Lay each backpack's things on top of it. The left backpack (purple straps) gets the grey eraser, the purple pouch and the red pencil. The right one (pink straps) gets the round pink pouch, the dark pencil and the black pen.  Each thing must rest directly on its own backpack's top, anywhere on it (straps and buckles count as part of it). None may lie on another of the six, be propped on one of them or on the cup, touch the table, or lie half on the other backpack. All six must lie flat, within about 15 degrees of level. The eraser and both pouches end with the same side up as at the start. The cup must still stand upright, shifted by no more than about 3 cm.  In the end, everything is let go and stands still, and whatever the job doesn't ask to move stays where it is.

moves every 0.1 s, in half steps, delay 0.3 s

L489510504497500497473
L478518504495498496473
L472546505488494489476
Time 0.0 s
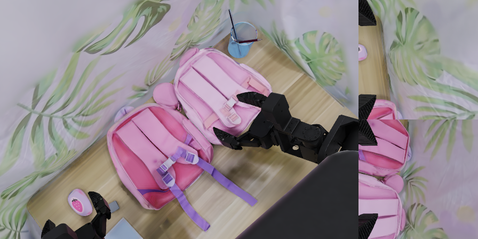C573 R527693313432555548559502581105e634625234 L430695254452558566582502558105e512648149

L475574505480492483488e437526538
L475596507476490479500e425528552
L472606505474492478500
L479598508477492477500
L481584510479492482500
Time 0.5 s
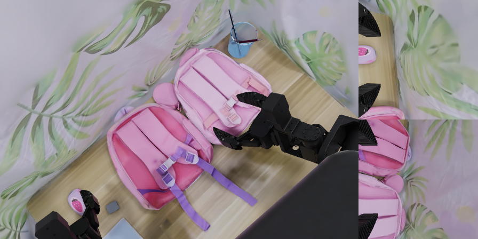C573 R527693313432555548559502581105e634625234 L425707255455569557579501561078e504653156

L486558509488494489500
L489542506494498495500e467500514
L495522503e476498497
L496508499
hold
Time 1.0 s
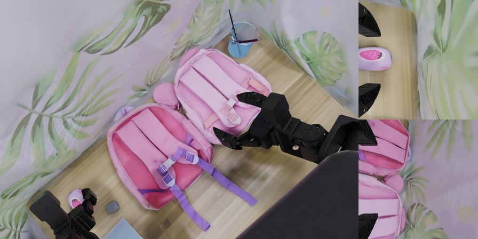C573 R527693313432555548559502581105e634625234 L421728256464583542575500566078e493657170

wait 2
L499522502
L497546500
L500564500
L499570502
L500556503e477498502
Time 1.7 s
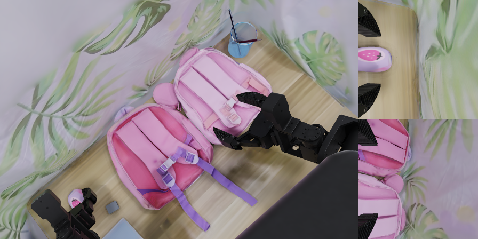C573 R527693313432555548559502581105e634625234 L420732256464584541575500566078e490657170

L500538503e476496497
L494516500
L499506502
hold
hold
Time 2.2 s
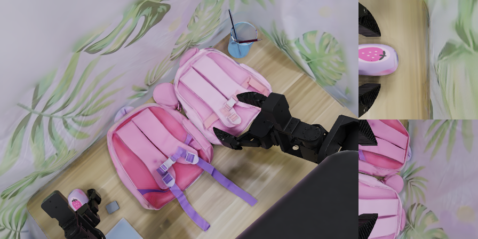C573 R527693313432555548559502581105e634625234 L420745256464584541575500566078e487657170

hold
L499498502502500501460
L500498500500500500460
L501502498500500500460
L500502500500500500460
L501500498500500500460e487496491
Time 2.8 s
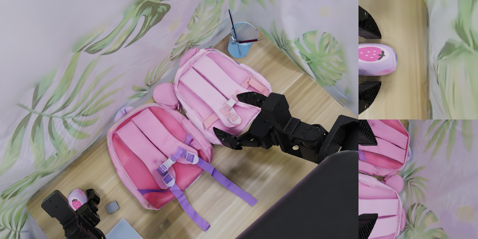C573 R527693313432555548559502581105e634625234 L420745257464584541575500566061e486657171

L501500498500500500460e484494488
L503478500500500500460
L507458504
L533432523
L562422538
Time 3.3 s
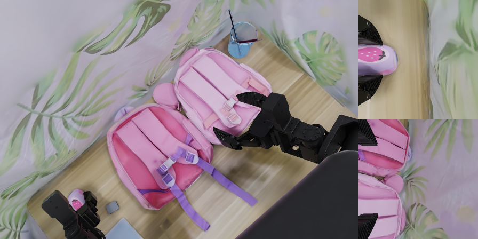C573 R527693313432555548559502581105e634625234 L420745256464584541575500566049e485656169

L592428559
L602440563e538508514
L615456566e537506519
L618466566
L624486568
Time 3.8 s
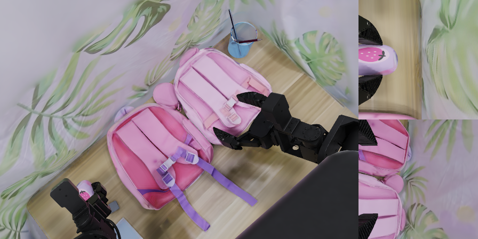C573 R527693313432555548559502581105e634625234 L432730264463584540574501567049e493657171

L622500567
L591526548e508502515
L566546531e480502504
L526546510
L516534503
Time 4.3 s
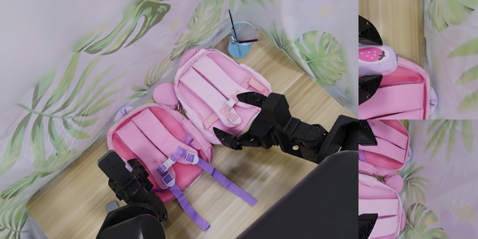C573 R527693313432555548559502581105e634625234 L459725279463583541574500567049e504659178

L503516500
L501506498e478500494
Le478500494
hold
L504500498
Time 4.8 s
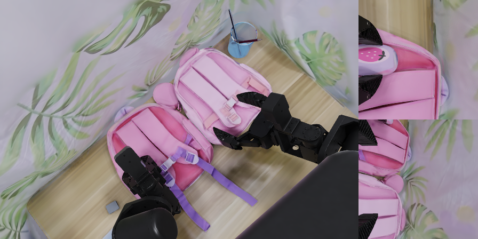C573 R527693313432555548559502581105e634625234 L465733282464584541575500566049e502659178

L503500497
hold
hold
hold
L500498500500500500514
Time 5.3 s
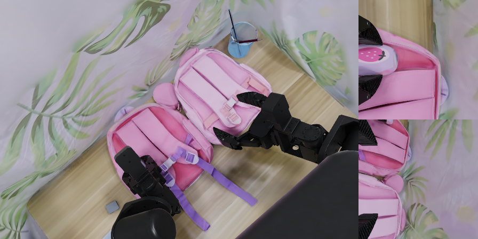C573 R527693313432555548559502581105e634625234 L465733282464584541575500566049e500659178

L500498500500500500514
L500500500500500500512
L500500500500500500505e481500497
Le481500497
hold
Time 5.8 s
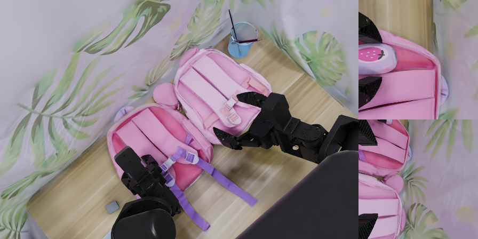C573 R527693313432555548559502581105e634625234 L465733282464584541575500566059e500659178

hold
L503502500
L501504498
hold
hold
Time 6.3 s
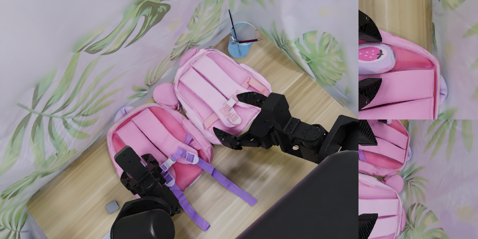C573 R527693313432555548559502581105e634625234 L465733282464584541575500566061e498659177

hold
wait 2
L500480500
L500460497
L481456476498504499500
L466466451495508496500e449490458
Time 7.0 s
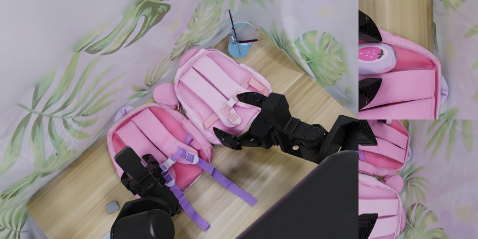C573 R527693313432555548559502581105e634625234 L465733282464584541575500566061e497659177

L439484418490512496500e422482440
L425494403487518494500
L424504404485518492500
L428510413487516494500
L452516439493510496500
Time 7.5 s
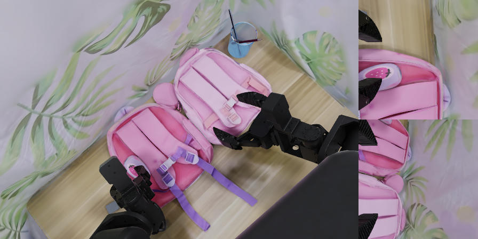C573 R527693313432555548559502581105e634625234 L459726270471587539580500560061e488656169

L466520457496504499500
L490514481
L495506490
hold
hold
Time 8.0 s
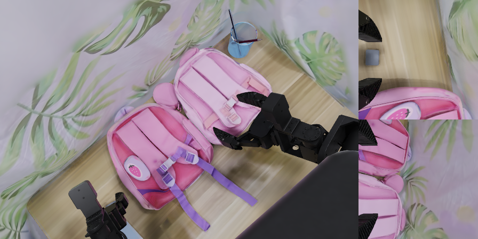C573 R527693313432555548559502581105e634625234 L446729254478591535585500552061e475650159

L503524497
L504546495501504498500
L505564491
L502570494
L503556497
L504538501
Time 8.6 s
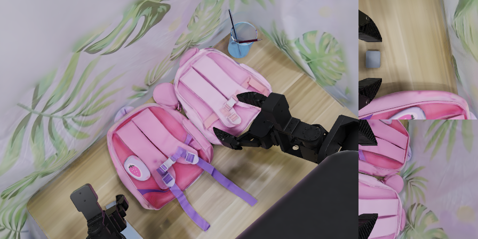C573 R527693313432555548559502581105e634625234 L446736253479591536586500551061e474650158

L500516503
L500506503
hold
hold
hold
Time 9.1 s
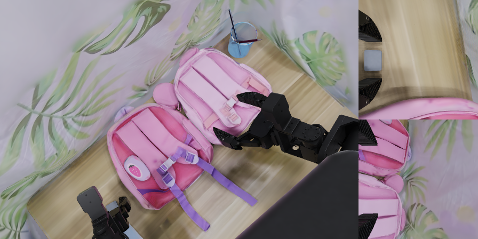C573 R527693313432555548559502581105e634625234 L446746252479591535586500551061e474650160

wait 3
L500500500500502500460
L500500500500502500460
L498500499499500502460
L500500500500500500466
L501500498500500500466
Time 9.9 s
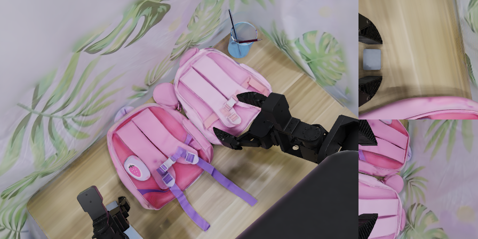C573 R527693313432555548559502581105e634625234 L446746253480591536586500550044e474650160

L501500498500500500466
L500476500
L500450503
L508420533500502500490
L517406560500504500490
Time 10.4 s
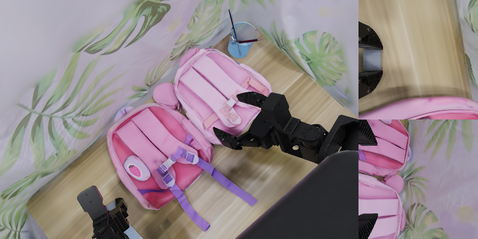C573 R527693313432555548559502581105e634625234 L446745253480591535586500550035e474651161

L527412603504508501490
L528430620504508501490
L539454632503510500490
L540472633503510500490
L541494632500508500490
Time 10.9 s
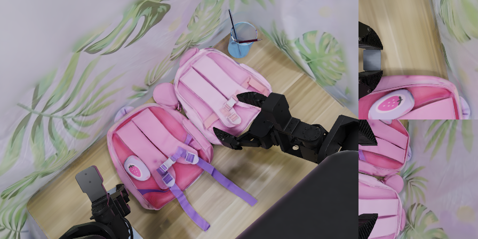C573 R527693313432555548559502581105e634625234 L450727265480592535588501548035e475653170

L543508630500508500490
L532530603e476478588
L523544574e473478564
L505548528
L505534510
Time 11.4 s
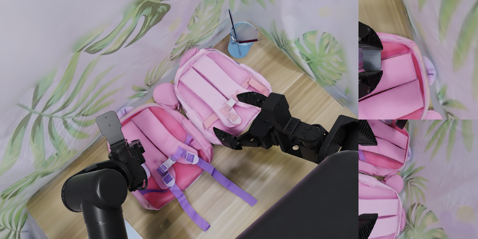C573 R527693313432555548559502581105e634625234 L461725298484591538591499542035e476655198

L500518500
L500506500
hold
hold
L500498503500500500514
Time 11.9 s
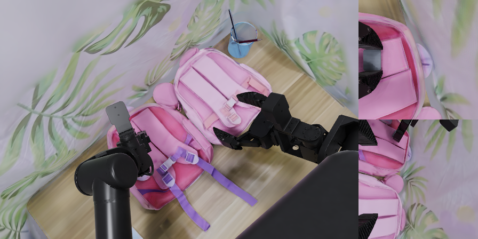C573 R527693313432555548559502581105e634625234 L462733304483591537591500541035e473652205

L500498500500500500512
L500498500500500500510
hold
hold
hold
R484506512498500499490 L501480498
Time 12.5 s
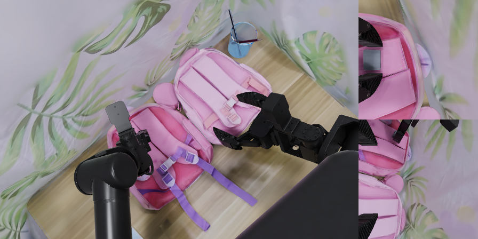C573 R527693313432555548559502581105e634625234 L462732304483591537591500541045e473652205

R468510528498500496490 L500462497
R442524548494500489491e464582583 L487452475507498504500
R426540560489500485495e439604612 L475452449513494506500
R410546573490496481500 L464458410518490510500e481508367
R406554577487498478500 L459456395524488513500e482496338
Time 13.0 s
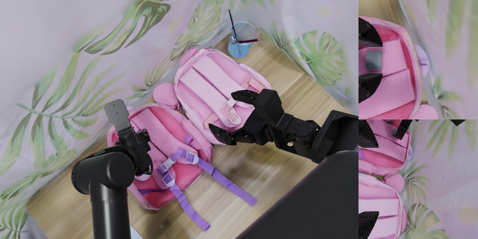C573 R523696316434559547560502580098e629631239 L462727303483591538591500541045e473652201

R402554579484498478500 L455464381524488515500
R402558579484500478500 L462466382525488514500
R405560579486500477500e358528623 L463474388522490511500
R406566571486500477500e362504624 L466480396519492509500
R420562571489498479500 L475488422510496506500
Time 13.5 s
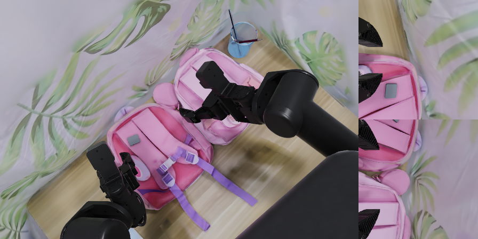C573 R505712332448577537559501581095e604653266 L450716281469580552587501550045e470651170

R429560560487498481500 L485496441
R446546540492500488500 L494498473e505486476
R459528528 L498500490e509498492
R482518511e486488525
R495506503e500492518
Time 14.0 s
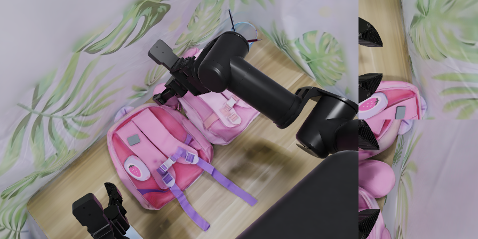C573 R487728346463589527559500581095e575655290 L444712262462571559584501554045e469640145

R503500505
hold
hold
hold
R502522501495504496500
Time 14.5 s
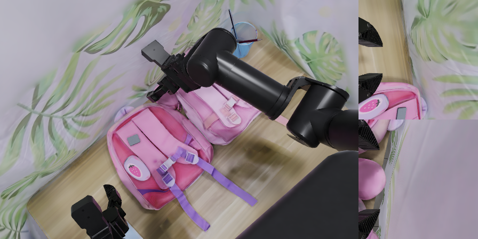C573 R482732350465590526559500581095e569652295 L443712261461571559584501554045e471640144

R503544500494508492500
R500554497495506493500
R495554496497504497500
R498544499e491490516
R498534496e494490519
R506530500
R507530495
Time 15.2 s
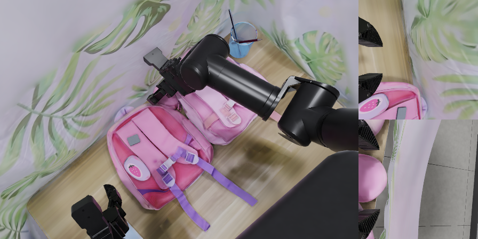C573 R482742350469592525563500578095e564651296 L443712261462571559584501554045e471640144

R509524492
R509516489
R508512488
R508510488
R508510488
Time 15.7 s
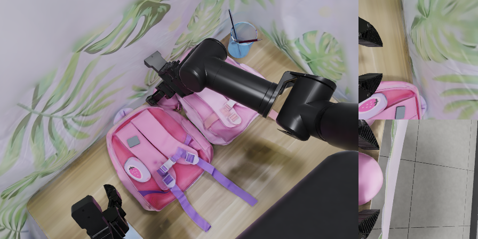C573 R481746351468591526563500578096e563649298 L443712261462571559584501554045e471640144

R508510488
R506510490
R505508491
R505506494
R504504495498500499495
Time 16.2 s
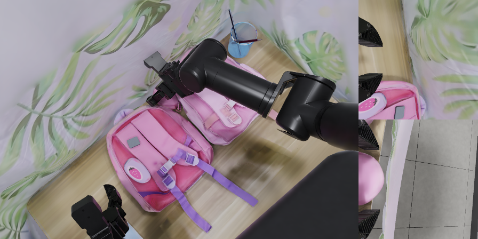C573 R481747351469591525563500578096e563649298 L443712261462571559584501554045e471640144

R504504495498500499495
R503502497
hold
hold
hold
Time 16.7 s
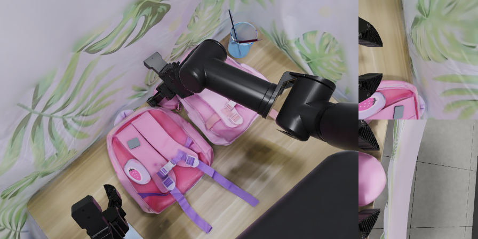C573 R482747350469592525563500578094e563649298 L443712261462571559584501554045e471640144

R505502494
R508502491
R507502492
R505502497
R504500501
R504500501
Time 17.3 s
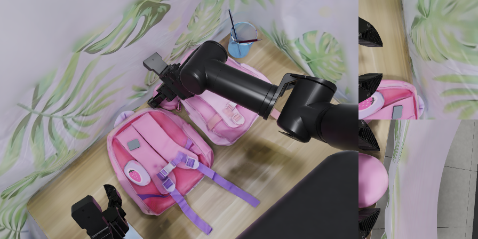C573 R482747349469592525562500578093e563650298 L443712261462571559584501554045e471640144

R504500501
R504500501
R504500501
R504500501
R503500503
R503500503
R503500503
R503500503
R503500503
R503500503500500500460
R503500503500500500460
R502500501500500500460
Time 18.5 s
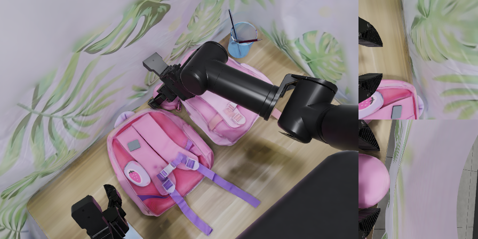C573 R483747349469592525562500578092e564650297 L443712261462571559584501554045e471640144

R503502503500500500460
R502500504500500500460e507494514
R502500504500500500460e507494517
R495484506
R489466509
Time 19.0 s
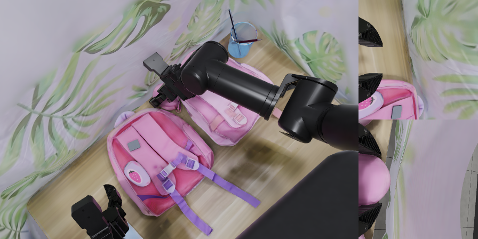C573 R483748349469592524563501578078e564650298 L443712261462571559584501554045e471640144

R488438511
R486414519505502504490
R523410528506500505490
R560416534503500505490e584496523
R605444547e610490527
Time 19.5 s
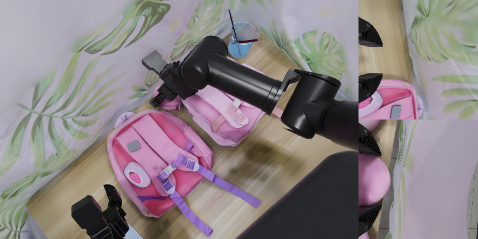C573 R484742347471593522562500578078e568649300 L443712261462571559584501554045e471640144

R621462550506500502490
R630486542504498501490
R629496541
R602512536
R578524529
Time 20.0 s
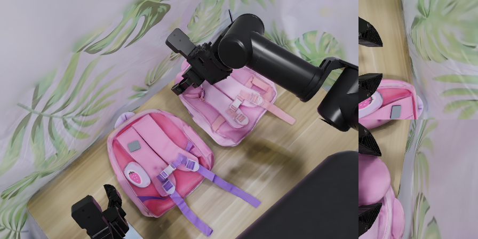C573 R505730353470593522561501579078e588648303 L443712261462571559584501554045e471640144

R535526517
R511522515
R488506508
R485494511
R485488511
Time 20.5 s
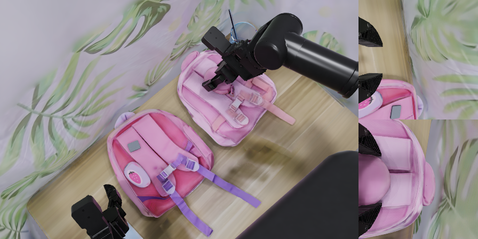C573 R527736358470593522561500579078e605643303 L443712261462571559584501554045e471640144

R484488510
R484488510
R485488511
R489490509
R492494506
R496496505
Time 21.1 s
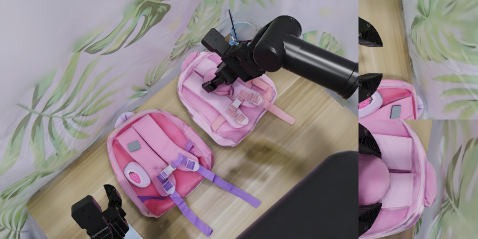C573 R527737358470593523561501579078e605643303 L443712261462571559584501554045e471640144

R497498503
hold
hold
R500500500500498500516
R500500500500498500516
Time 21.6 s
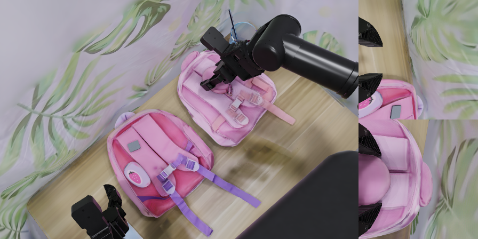C573 R525736359469592523561500579078e605643304 L443712261462571559584501554045e471640144

R502500501500500500514
R502498501500500500507
hold
hold
hold
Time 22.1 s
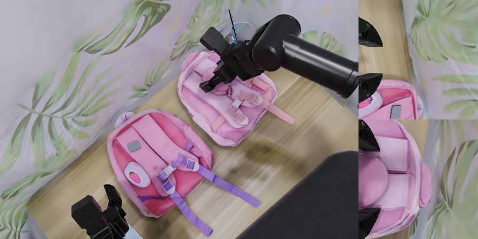C573 R525736359469592523561501579092e605643304 L443712261462571559584501554045e471640144

hold
L516504485497500497464
L532508470495502496464
L560528446488508492473
L576544434482510490490
L592564429476512487500
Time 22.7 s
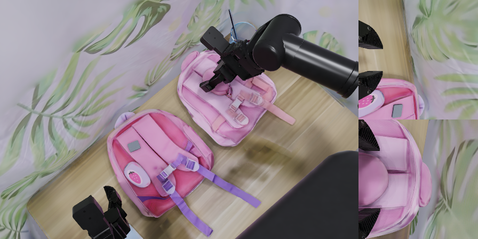C573 R525736359469592523561500580093e605643304 L445712259463572558584501554028e471639143

L596574430475514486500
L591586439476514487500
L586594448478512489500
L568588471488506492500e541530514
L543576493e542530518
